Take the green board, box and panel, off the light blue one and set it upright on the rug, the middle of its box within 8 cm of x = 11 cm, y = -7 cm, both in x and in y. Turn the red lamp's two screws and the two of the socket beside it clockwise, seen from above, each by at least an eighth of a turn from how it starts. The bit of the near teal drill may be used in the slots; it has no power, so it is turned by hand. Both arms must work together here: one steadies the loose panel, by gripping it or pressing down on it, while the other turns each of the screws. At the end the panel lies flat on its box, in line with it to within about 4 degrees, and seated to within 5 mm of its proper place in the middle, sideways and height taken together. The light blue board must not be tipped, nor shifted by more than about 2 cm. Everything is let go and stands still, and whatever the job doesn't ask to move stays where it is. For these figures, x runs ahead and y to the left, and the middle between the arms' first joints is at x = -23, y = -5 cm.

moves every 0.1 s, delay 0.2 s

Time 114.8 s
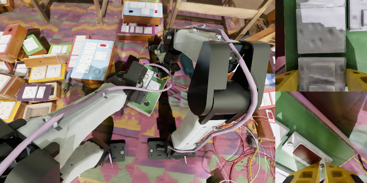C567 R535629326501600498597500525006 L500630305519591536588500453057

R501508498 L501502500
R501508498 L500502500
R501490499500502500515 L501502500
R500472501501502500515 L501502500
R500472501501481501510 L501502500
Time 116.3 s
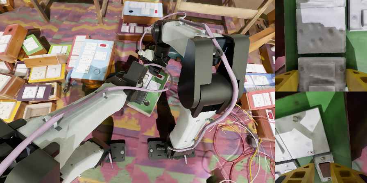C567 R525626332501600498560501580020 L500630305519591536588500453057

R498498503501468501500 L501502500
R498504502500480501500 L500502500
R498508501500489500500 L500502500
R499510500499494500500 L501502500
R499510500499496500500 L501502499
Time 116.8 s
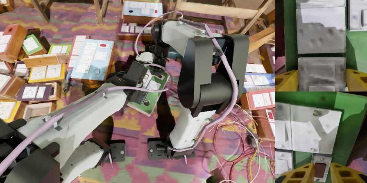C567 R525627332501600498530501595020 L500630305519591536588500453057

R499508501500497500500 L501502500
R499507501 L500502500
R499510501 L500502500
R499511500 L501502500
R499511500 L501502499
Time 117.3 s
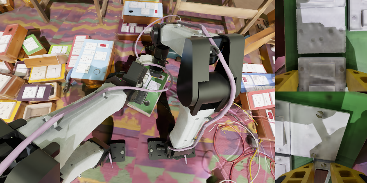C567 R525629331501600497529502596020 L500630305519591536588500453057

R499511499 L501502499
R499511499 L501502500
R499511499 L500502500
R499511499498498500500 L500502500
R499511499498498500500 L501502500
R499511499498498500500 L501502500
R499511499 L501502500
R499511499498498500485 L500502500
R499511499498498500485 L501502500
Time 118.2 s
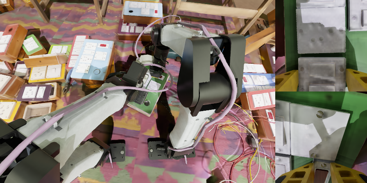C567 R525629331501600498529502596020 L500630305519591536588500453057

R498511497497498501494 L501502500
R499511498497498500500 L501502499
R499511498 L500502499
R499511499 L500502500
R499511499498519500505 L500502500
R499511498498540500500 L501502499
R499511499498558499500 L501502499
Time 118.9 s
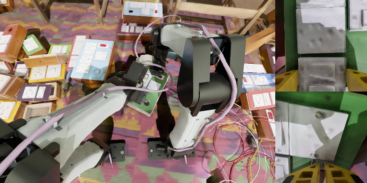C567 R525629332502600499530501595007 L500630305519591536588500453057

R499511499498567499500 L501502499
R499511499498572499500 L500502500
R499511499498574499500 L500502500
R499511499498555500500 L500502500
R499511499498535500500 L501502499
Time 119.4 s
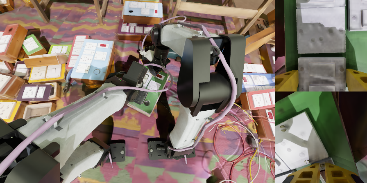C567 R525629332501600498587500550007 L500630305519591536588500453057

R499511499498518500500 L501502499
R499511499498510500500 L501502499
R499511499498505500500 L500502500
R499511498498503500500 L500502500
R499511498497502500500 L500502500
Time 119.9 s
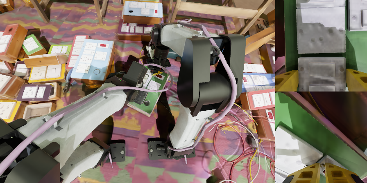C567 R525629332501600498597499523007 L500630305519591536588500453057

R499511498497502500500 L501502499
R500492499499501501515 L501502499
R500472501501501501515 L501502499
R499473501501480501510 L500502500
R499476502501459501500 L500502500
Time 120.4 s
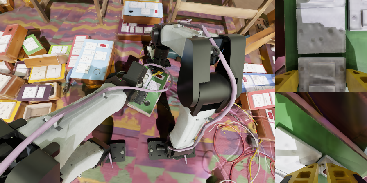C567 R525629332502600497597499522020 L500630305519591536588500453057

R490486501502453501500 L500502500
R482491499502458501500 L501502499
R482492501503470501500 L501502499
R488492502503465501500 L500502499
R497492503503458502500 L500502500
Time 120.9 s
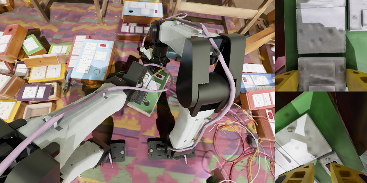C567 R521626331502600496580501560020 L500630305519591536588500453057

R499492504502449502500 L500502500
R500492503502445502500 L501502499
R499498502502458501500 L501502499
R500503501501473501500 L500502499
R500507501501486501500 L500502500
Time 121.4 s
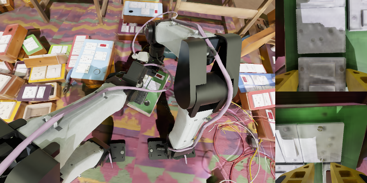C567 R520626331502600497538502592020 L500630305519591536588500453057

R501506502501493501500 L500502499
R500507502501496501500 L501502499
R500507502 L501502499
R500508501 L500502499
R500511501500498501500 L500502500
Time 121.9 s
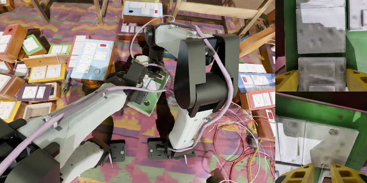C567 R520629330502600497528502596020 L500630305519591537588500453057

R500511500 L500502500
R500511500 L500502499
R500511499 L501502499
R500511499 L501502499
R500511499 L501502499
R500511499 L500502500
R500511499 L500502500
R500511499 L500502500
R500511499 L501502499
R500511499498499500485 L501502499
R500511499498499500485 L500502499
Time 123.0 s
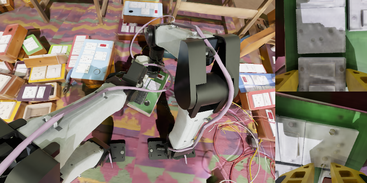C567 R520629330502600498528502596020 L500630305519591537588500453057

R499511497497499501494 L500502500
R501509497 L500503499
R501508498 L500502499
R500509498 L500502499
R500509498498519500505 L500502499
R501509498498540499500 L501502499
R501509498498558499500 L501502499
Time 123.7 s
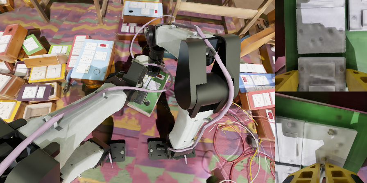C567 R520629330501600498530501596007 L500630305519591537588500453057

R501509498498569499500 L500502499
R501509498499573499500 L500502499
R500509498498575499500 L500502499
R500509498498556499500 L500502499
R500509498498536499500 L500502499
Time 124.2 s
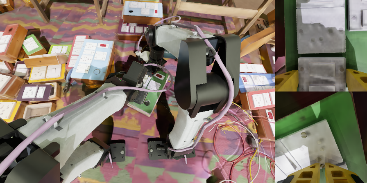C567 R520629331501600498586500551007 L500630305519591537588500453057

R501509498498519500500 L500502499
R501509498498510500500 L500502499
R501509498498506500500 L500502499
R500509498498504500500 L501502499
R501509498498503500500 L501502499
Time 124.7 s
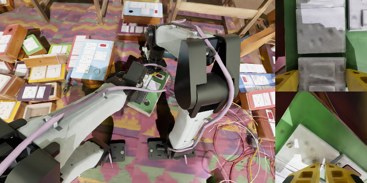C567 R520629331501600498597499525007 L500630305519591537588500453057

R501509498498503500500 L500502499
R500489499500502500515 L500502499
R500470499501502500515 L500502499
R500471499501481501510 L500502499
R499473502502459501500 L500502499
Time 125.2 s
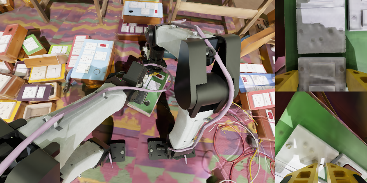C567 R520629330502600497597499523020 L500630305519591537588500453057

R489482508503454502500 L500502499
R479486515503457501500 L501502499
R470488523504463502500 L500502499
R469495522502468501500 L500502499
R478498515500476500500 L500502499
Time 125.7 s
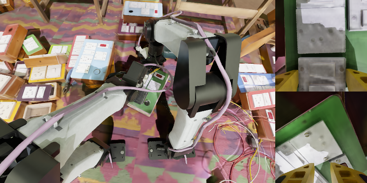C567 R515624334501600499579500562020 L500630305519591537588500453057

R489496507500473500500 L500502499
R497493504500467500500 L500502499
R500491502501461501500 L500502499
R500491503501458501500 L501502498
R500498502500468501500 L501502499
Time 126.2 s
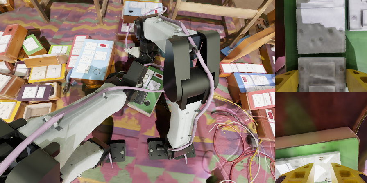C567 R510626336502600498552501585020 L500630305519591537588500453057

R500503502500480500500 L500502499
R500508501500489500500 L499502499
R500510501499494500500 L500502499
R500511500499496500500 L500502499
R500509502 L500502499
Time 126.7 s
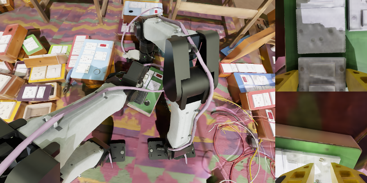C567 R510628336502600497529502596020 L500630305519591537588500453057

R500508501 L500502499
R500510501 L500502499
R500511500 L500502499
R500511500 L500502499
R500511500 L500502499
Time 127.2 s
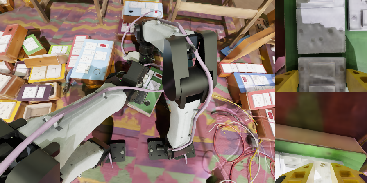C567 R510629336502600498528502596020 L500630305519591537588500453057

R500511500 L500502499
R501511499 L500502499
R501511499 L500502499
R501511499 L500502499
R501511499 L499502499
R501511499 L500502499
R501511499498499500485 L500502499
R501511499498499500485 L500502499
R499511497497498500494 L499502499
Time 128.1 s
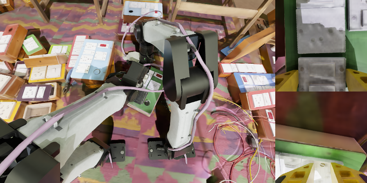C567 R510629337502600499528500596013 L500630305519591537588500453057

R500511499 L499502499
R500511499 L500502499
R500511500 L500502498
R500511500498519499505 L500502498
R500510500499540499500 L500502499
R500511500499558499500 L499502499
R500511500499567498500 L499502499
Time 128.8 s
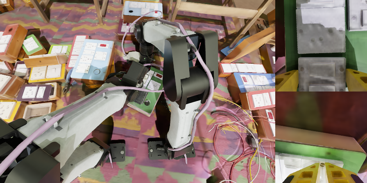C567 R510629336501600498539501592006 L500630305519591537588500453057

R500511500499572498500 L500502499
R501511500499575498500 L500502498
R501511500499555498500 L500502499
R501511500498535498500 L499502499
R501511500498518499500 L500502499
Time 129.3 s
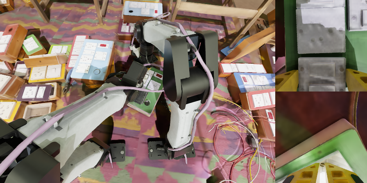C567 R510629336501600497593500537006 L500630305519591537588500453057

R502511500498510499500 L500502498
R501511501499506499500 L500502498
R501511501499504499500 L499502499
R502511501 L499502499
R502511500 L500502499
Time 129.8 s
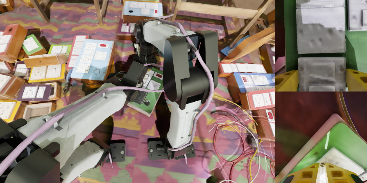C567 R510629336501600497597500523006 L500630305519591537588500453057

R502511500 L500502498
R501498499500501499521 L500502499
R500485499501501500521 L499502499
R500476500504501500513 L500501499500500500514
R502467501507501500500 L500500498500500500508
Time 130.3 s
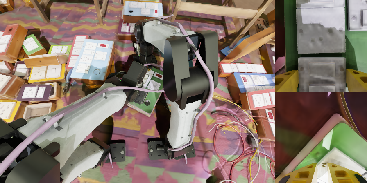C567 R509629336499600497597501523026 L500630305519591537588500453057

R508454502510501501531 L500498498499500500507
R514443502512501501531 L499497498
R516448501511501501516 L499496498
R524453499510500501500 L499489498
R532457497509500500500 L499482498
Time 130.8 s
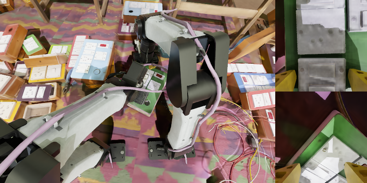C567 R510619335498600503598502522056 L500630305519591537589500453065

R529463497508499500500 L499480498
R529466494509499500500 L497466499
R527470493509498500500 L495456499
R521476494508498500500 L496459499
R514479500507498500500 L491463496502501499520
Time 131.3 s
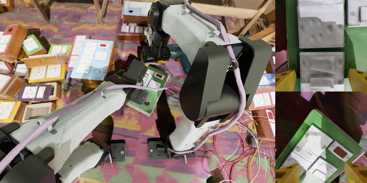C567 R520610333497600509598501520056 L499625304518592535589500454065

R506484502506498500500 L487472492500501500520
R503487502504498500500 L485473491499501500512
R502487502504498500500 L488472494
R502487502504499500500 L491474495
R502487502505499500500 L493478494501503499500
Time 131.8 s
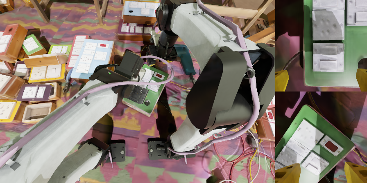C567 R524607333497599511598501521056 L494617303517592536589501455085

R502487502505499500500 L494481494501503499500
R501489502504500500500 L495481496502502499500
R501493502 L495480497502502498500
R501498502 L495479498503502498500
R501499502 L496480499503502498500
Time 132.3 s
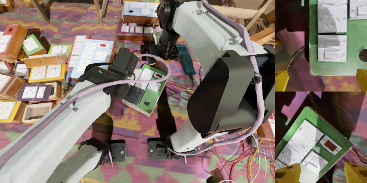C567 R524605332497599515597500522056 L491614300517592535589501455085

L499482500503502498500
L501484501502502498500
L502485501502502498500
L502485502503502498500
L502486502503501498500
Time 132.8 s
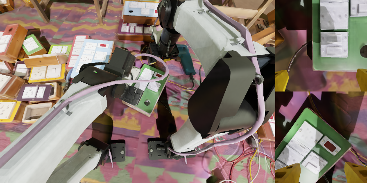C567 R524604333497599516598500522056 L490613300517592535589501454085

L502487502503501498500
L501492501
L500497500
hold
hold
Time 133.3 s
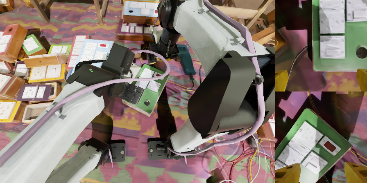C567 R524604333497599516598500522056 L490609300519591537588501453085

hold
hold
hold
hold
hold
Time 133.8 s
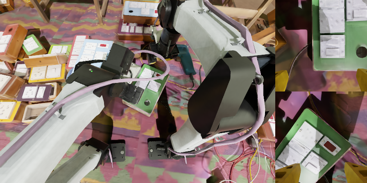C567 R524604333497599516598500522056 L490609300519591537588500453085

hold
hold
hold
hold
hold
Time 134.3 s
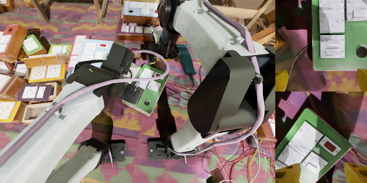C567 R524604333497599515598500522056 L490609300519591537588500453085

hold
hold
hold
hold
hold
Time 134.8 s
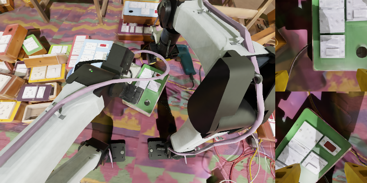C567 R524604333497599515598500522056 L490609300519591537588500453085

done
